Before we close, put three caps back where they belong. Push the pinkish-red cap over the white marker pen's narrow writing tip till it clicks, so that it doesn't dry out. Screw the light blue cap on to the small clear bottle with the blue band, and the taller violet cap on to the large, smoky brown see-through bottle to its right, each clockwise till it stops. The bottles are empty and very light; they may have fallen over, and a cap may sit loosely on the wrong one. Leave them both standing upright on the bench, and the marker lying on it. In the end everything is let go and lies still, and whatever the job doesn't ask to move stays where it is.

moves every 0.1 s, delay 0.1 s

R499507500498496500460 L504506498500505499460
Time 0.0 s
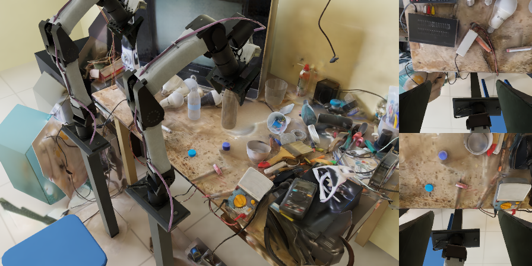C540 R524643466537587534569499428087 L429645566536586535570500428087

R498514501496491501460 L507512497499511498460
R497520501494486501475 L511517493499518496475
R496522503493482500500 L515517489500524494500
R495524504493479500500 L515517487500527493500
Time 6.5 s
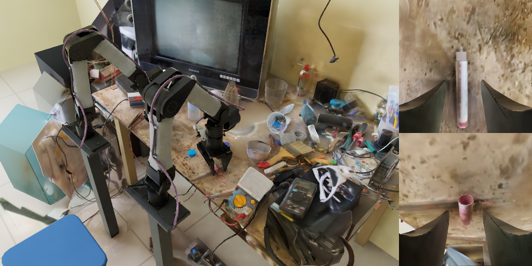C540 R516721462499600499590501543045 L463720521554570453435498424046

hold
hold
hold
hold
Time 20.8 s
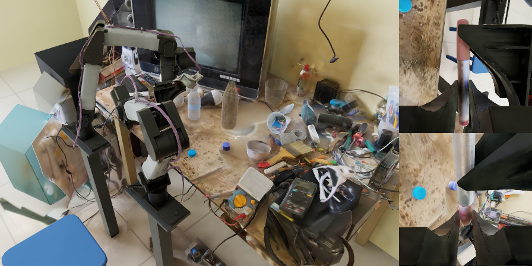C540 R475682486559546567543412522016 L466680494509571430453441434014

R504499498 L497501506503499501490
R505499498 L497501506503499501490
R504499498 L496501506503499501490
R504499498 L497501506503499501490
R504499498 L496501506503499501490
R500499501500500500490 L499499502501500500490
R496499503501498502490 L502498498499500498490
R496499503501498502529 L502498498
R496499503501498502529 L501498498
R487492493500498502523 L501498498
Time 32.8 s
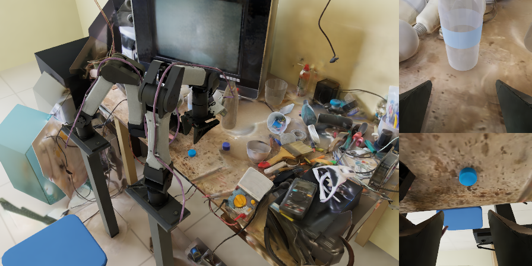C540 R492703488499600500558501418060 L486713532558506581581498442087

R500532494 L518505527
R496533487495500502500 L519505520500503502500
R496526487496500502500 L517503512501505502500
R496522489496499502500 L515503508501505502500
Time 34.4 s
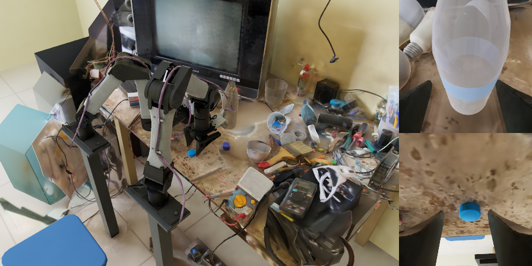C540 R494719489500600502557502418060 L494715548556507583583498444087

R496504492 L505500498501503500500
R498502496 L504500498
L502501498
hold
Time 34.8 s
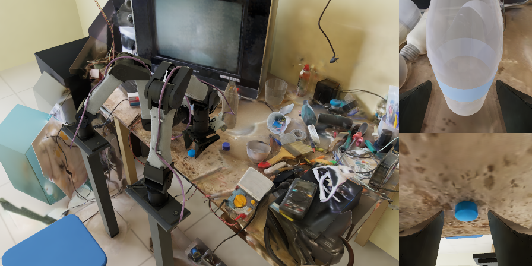C540 R493721487498600499557500418060 L495715548558506581582498442087

hold
hold
hold
hold
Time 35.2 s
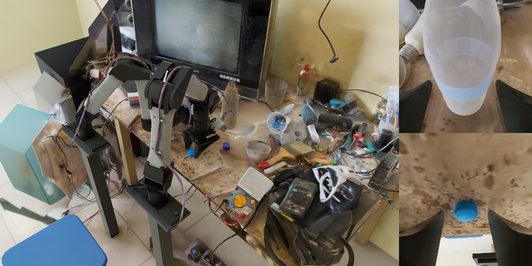C540 R493721486498600499557500418060 L495715547558506581581499442087

hold
R500500500500500500460 L500500500499500500460
R500500500500500500460 L500500500499500500460
R500500500500500500460 L500500500500500500460
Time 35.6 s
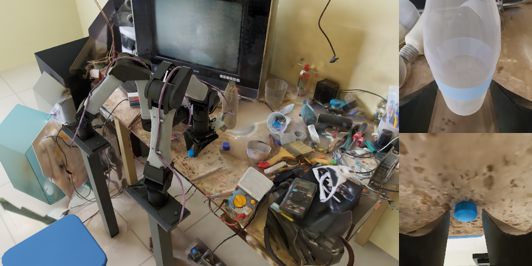C540 R493721486499600499557500418036 L495715547558506581581499442062

R500499500501500500471 L500500500500500500460
R500499501501501500471 L500500500500500500460
R500499500500500500471 L500500500500500500460
hold
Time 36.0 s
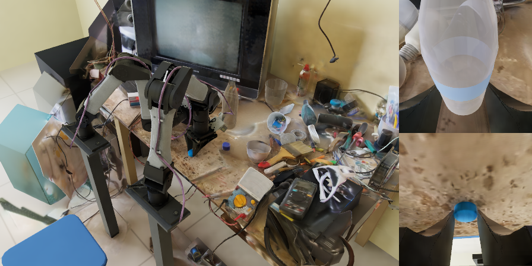C540 R493721486499600499557500418030 L495715547558506581581499442054

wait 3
R500492501502500499490 L500489500500500498490
R500484501505500498490 L501479500500500496490
R505465502507497497490 L503459496500501495490
R508450502508494496490 L505438492500502494490
R517447505508488496490 L508439483501505492490
R527449510509484495490 L509454476501506493490
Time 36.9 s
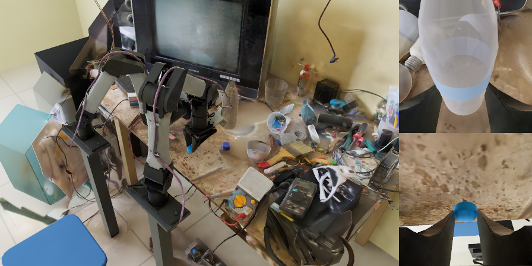C540 R493712485500600502561502420030 L497705547559505581581498441054

R525462508507485495490 L507479475501507498490
R525465505506481496490 L509488472502508500490
R526463503506478495490 L512485470502508499490
R522469505507482496490 L510485476502507498490
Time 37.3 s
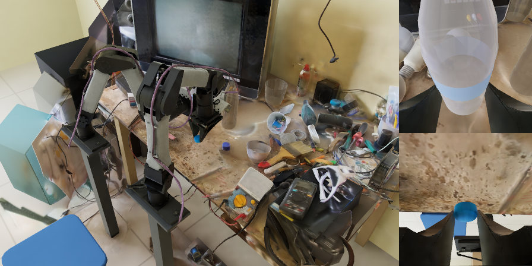C540 R500700485503600507572502431030 L499700540564504577577496436054

R523468505507481496490 L513484473503507498490
R525464503506478496490 L515484471503508498490
R521470505506483497490 L514485475503507498490
R522470506506481497490 L515487473503507499490
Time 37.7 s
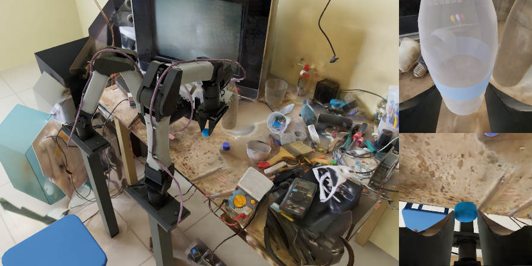C540 R507691484506599510583501445030 L503698532569502572572497431054

R522468503505478498490 L517489471504508500490
R529463504506475497490 L521491464506510500490
R531465505506473497490 L523496461507511502490
R529470504505471497490 L524501463508510504490
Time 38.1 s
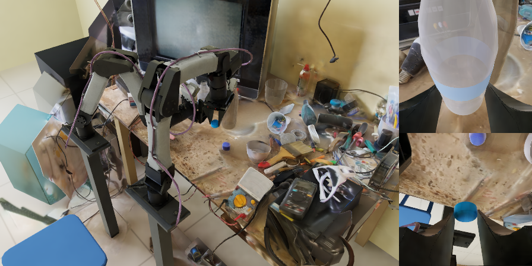C540 R515680483507599515593499462030 L508694524575498566566498425054

R528472503505471497490 L526500464508510503490
R527473503505471497490 L528501467508510503490
R527474503505471497490 L528503469508510503490
R525478504506471496490 L529505470508510502490
